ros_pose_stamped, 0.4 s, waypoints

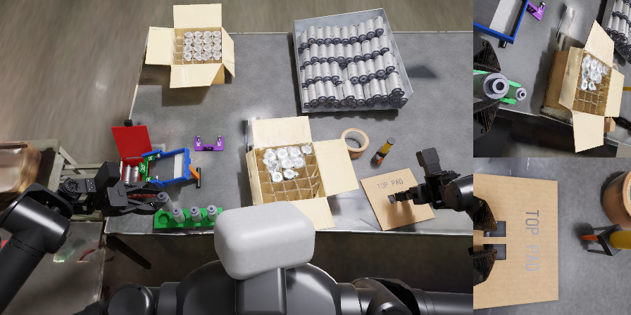R 391 -515 47, 33 9 -94, 25 -97 0, 22. L 302 257 245, 25 -72 -65, -93 -36 4, 32. Camera -38 29 1153, 46 2 -89, 1 -100 -1
right_pose: {position: {x: 0.3909, y: -0.5146, z: 0.0470}, orientation: {x: -0.977, y: -0.126, z: -0.170, w: 0.022}}
right_gripper: {position: 0.0217}
left_pose: {position: {x: 0.3024, y: 0.2573, z: 0.2453}, orientation: {x: 0.754, y: -0.507, z: 0.333, w: 0.252}}
left_gripper: {position: 0.0325}

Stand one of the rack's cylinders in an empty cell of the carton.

right_pose: {position: {x: 0.3912, y: -0.5138, z: 0.0473}, orientation: {x: -0.977, y: -0.126, z: -0.170, w: 0.022}}
right_gripper: {position: 0.0206}
left_pose: {position: {x: 0.3092, y: 0.1665, z: 0.2813}, orientation: {x: 0.744, y: -0.517, z: 0.348, w: 0.242}}
left_gripper: {position: 0.0000}
